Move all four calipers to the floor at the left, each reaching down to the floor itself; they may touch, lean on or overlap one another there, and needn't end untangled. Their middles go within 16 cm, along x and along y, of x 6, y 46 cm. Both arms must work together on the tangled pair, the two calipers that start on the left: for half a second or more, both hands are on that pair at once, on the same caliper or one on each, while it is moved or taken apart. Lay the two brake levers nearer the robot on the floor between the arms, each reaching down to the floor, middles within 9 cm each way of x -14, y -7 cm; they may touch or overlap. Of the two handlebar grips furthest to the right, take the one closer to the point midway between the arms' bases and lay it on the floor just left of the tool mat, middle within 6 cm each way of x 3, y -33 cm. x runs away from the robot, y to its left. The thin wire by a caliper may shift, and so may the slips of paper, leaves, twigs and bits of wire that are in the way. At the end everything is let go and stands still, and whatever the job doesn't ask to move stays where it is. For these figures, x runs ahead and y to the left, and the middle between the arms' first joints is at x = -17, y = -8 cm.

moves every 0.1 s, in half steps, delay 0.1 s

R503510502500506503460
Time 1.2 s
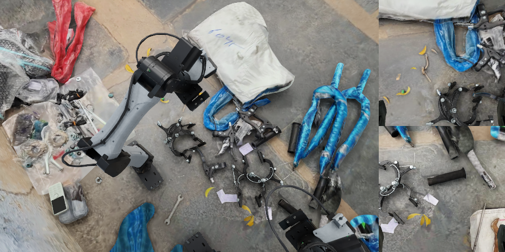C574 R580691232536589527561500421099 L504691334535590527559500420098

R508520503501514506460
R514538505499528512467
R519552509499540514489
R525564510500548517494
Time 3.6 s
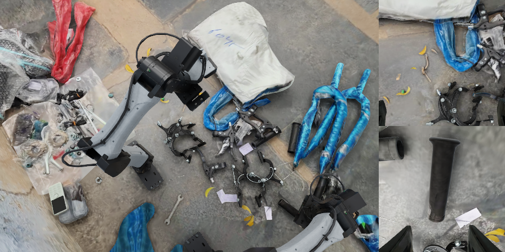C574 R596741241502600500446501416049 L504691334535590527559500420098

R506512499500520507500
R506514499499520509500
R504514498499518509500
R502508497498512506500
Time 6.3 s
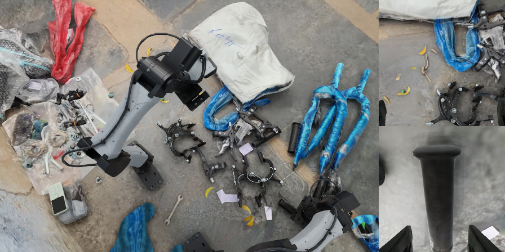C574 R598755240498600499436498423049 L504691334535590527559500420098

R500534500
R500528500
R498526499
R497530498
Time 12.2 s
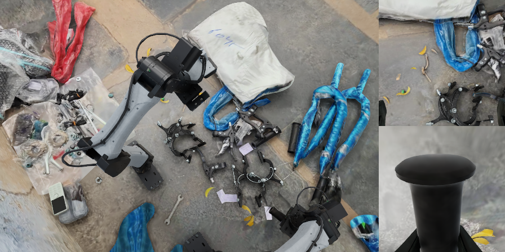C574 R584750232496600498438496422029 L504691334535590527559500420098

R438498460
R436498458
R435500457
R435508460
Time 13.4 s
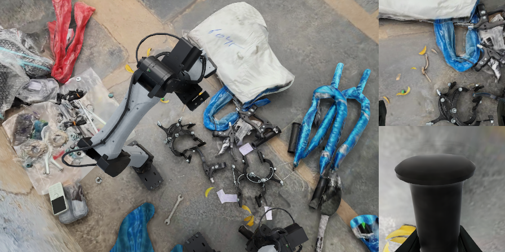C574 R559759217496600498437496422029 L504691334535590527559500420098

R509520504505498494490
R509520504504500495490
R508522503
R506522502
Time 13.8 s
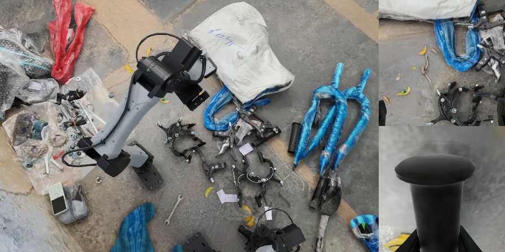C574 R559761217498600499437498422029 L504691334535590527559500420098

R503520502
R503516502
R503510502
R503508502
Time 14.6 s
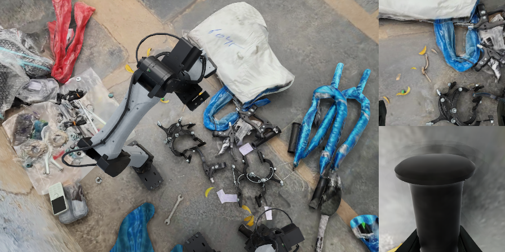C574 R560764217498600499437499422029 L504691334535590527559500420098

hold
hold
hold
R499500502500498500520 L512510487500504500460
R499500502500498500520 L524520473500510500460
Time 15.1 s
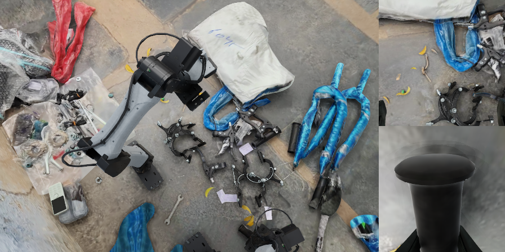C574 R560764217499600499437499422029 L504691334535590527559500419089

R499494502500494500518 L539534457499516502460
R499488502501490498500 L546536450500516500481
R499480502500484497500 L549534449501516498490
R499472502500482497500 L551534450502514497500
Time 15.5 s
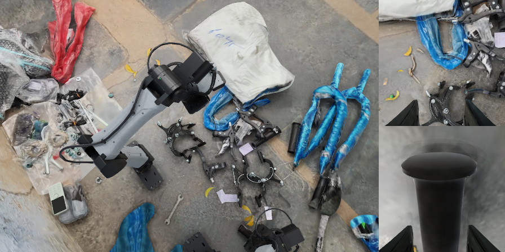C574 R560764217499600499440499420047 L512698325536591519548500412041

R502460501499476494500 L551534453502512497500
R506452502500472493500 L553534454504512495500
R508444503499468492500 L553534454504514495500
R508444503499464492500 L553536454504514495500
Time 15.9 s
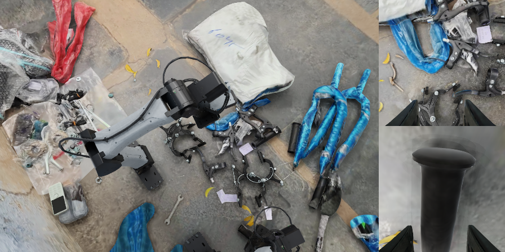C574 R560759217501600500449501414047 L520705315537592515538500407040

R506444502496462492500 L554534453504514495500
R504446501496462492500 L556536454502514497500
R506446502496462492500 L557538455501514498500
R508446503497462490500 L560544455500514500500
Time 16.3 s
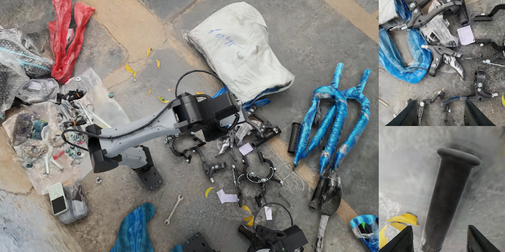C574 R560753217503600500464502407047 L528710306540591511527500404040

R511446505497460490500 L560548452500514500500
R514446508495460489500 L558548451501514498500
R517446510495460489500 L558546451501514498500
R517448510495460489500 L560544452501514498500
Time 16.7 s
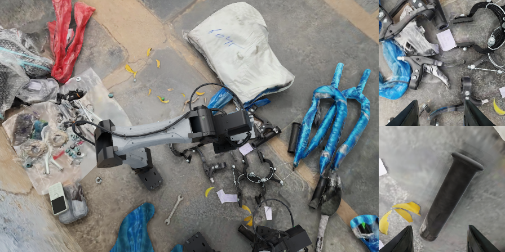C574 R562746218506600501481502402047 L536717297540592506516500401040

R519450511497462490500 L560544452501516498500
R521452513497462490500 L558546451500516500500
R524452515497462490500 L558548451500516500500
R524454518497460490500 L558548448500518500500
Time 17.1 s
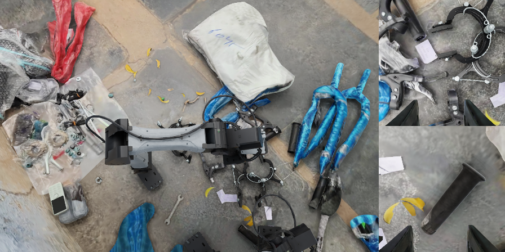C574 R565740220510599502498502400047 L545724288540592502505500400040

R526456519497462490500 L559546446500518500500
R524458518497464490500 L559542446501518498500
R518468513498472493500 L545526461500514497500
R515472511498478493500 L544516467499512494500
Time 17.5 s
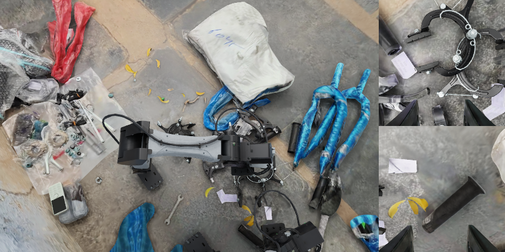C574 R568736222513599503514501401047 L552733280537593498496500400040

R513476509499480494500 L541508471499512494500
R515476511499484494500 L542510469499512494500
R513476512500486493500 L537514470500512497500
R512478511500488493500 L529514474500510497500
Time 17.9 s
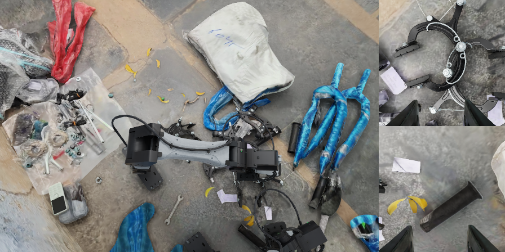C574 R569734223513599503521500402047 L556735277538592497492500400040

R510478510500490493500 L525508479498510499500
R512478511500490493500 L523506479498508499500
R512478511502492494500 L523504479498508499500
R512480511501492496500 L520508480498508499500
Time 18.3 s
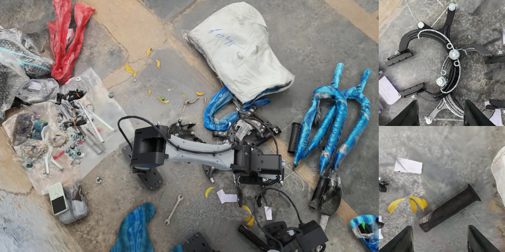C574 R569734223513599503525500403047 L559737274538592496489500401040

R510482510501492496500 L518508479498508499500
R510482510501494496500 L517508483498508499500
R509482509502496494500 L515504486498506499500
R509482509502496494500 L513500489
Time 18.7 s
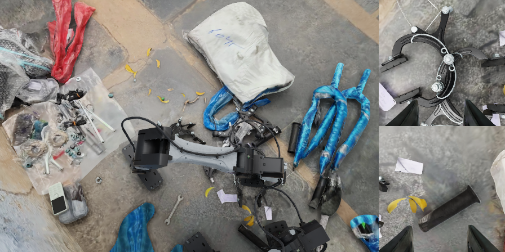C574 R570733223513599503527500404047 L560738273538593495487501401040

R509484509502496494500 L509498491
R509484509502498494500 L509500491
R507486508 L507500490
R504492505 L507500490
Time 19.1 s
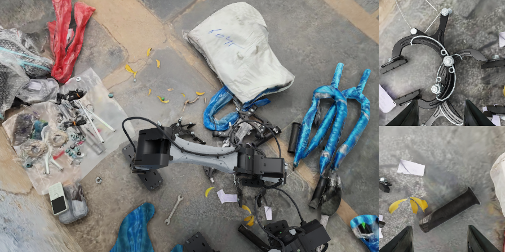C574 R571731224515599504529500404047 L561738272538592495486501401040

R502496501 L506500492
L504502495
hold
hold
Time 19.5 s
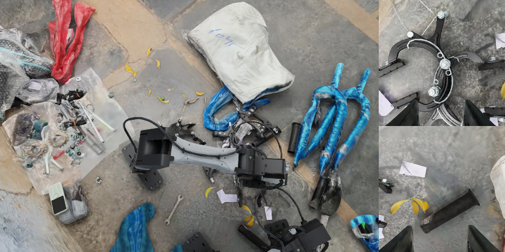C574 R571731225515599504529500404047 L561738271538592494485500401040

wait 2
L507514498
L514526495
L524544490
L527554490
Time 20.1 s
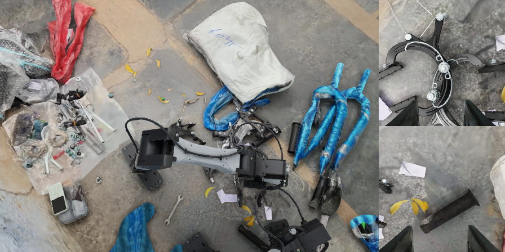C574 R571731225515599504529500404047 L563740271538592494484500401040

L522542494
L518538496
L516532499
L514534498
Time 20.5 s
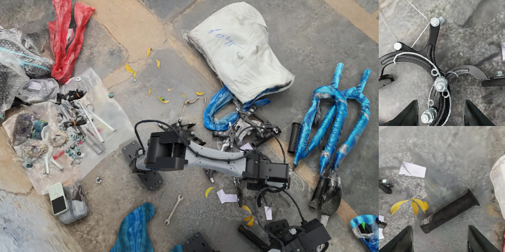C574 R571731224515599504529500404047 L567747269539592493483500401040

L508538499
L503530500
L499524502
L498524503
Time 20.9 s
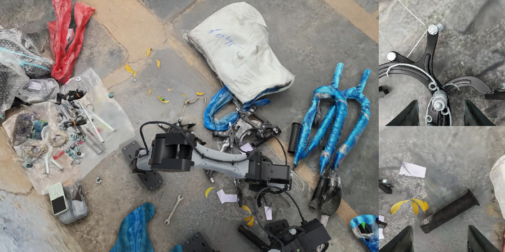C574 R571731224516599504528500404047 L569751268539592493483500401040

L498528503
L498534503
L495534504
L493528502
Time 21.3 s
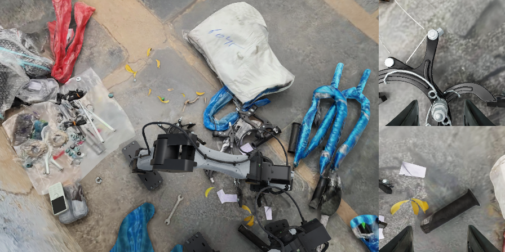C574 R571731224516599504528500404047 L571753268539592493483500401040

L490520503
L489516505
L486516505
L486518505
